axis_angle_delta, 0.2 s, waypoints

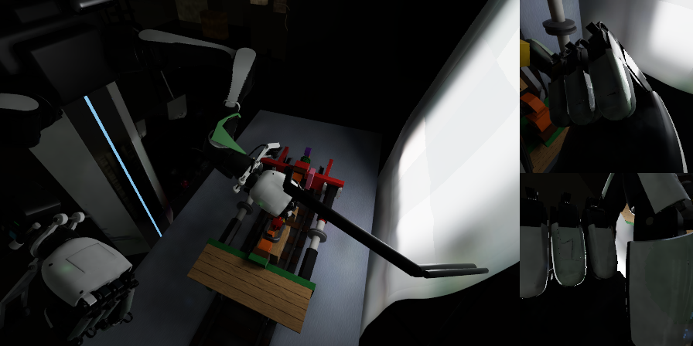R 355 -358 231, 20 0 -98, -97 -11 -20, 0, tips 39 81 64, 39 57 67, 23 74 8, 39 72 -5, 53 72 -17. L 487 54 146, 5 9 -99, 98 -21 3, 18, tips 30 -95 71, 31 -50 72, 20 -74 9, 32 -73 -5, 47 -73 -20. Camera 619 -317 679, -32 60 -73, 88 47 0

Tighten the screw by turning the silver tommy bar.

right position: 0.0 0.0 0.0; rotation: 0.82 0.37 -0.44 0.1; thumb: 0.0 0.0 0.0; index: 0.0 0.0 0.0; middle: 0.0 0.0 0.0; ring: 0.0 0.0 0.0; little: 0.0 0.0 0.0
left position: 1.0 0.1 0.0; rotation: -0.12 0.99 0.11 9.3; gripper: 0.0; little: 0.0 0.0 0.0
